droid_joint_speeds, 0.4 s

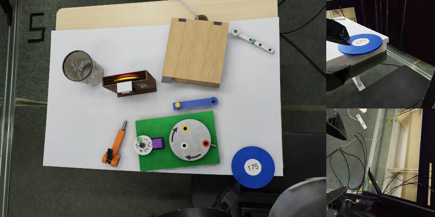R joints 8 -8 -19 -116 11 44 43, 486 -335 195, 79 22 -57, 27 -96 0, 92. L joints 37 48 -65 -92 -71 34 33, -6 139 18, 61 -54 -57, -42 38 -82, 40. Camera 147 216 865, 10 17 -98, 3 -99 -17

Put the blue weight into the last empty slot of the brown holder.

[0.00, 0.00, 0.00, 0.00, 0.00, 0.00, 0.00, 0.00, -0.08, -0.07, 0.00, 0.05, -0.01, -0.04, -0.06, 0.57]
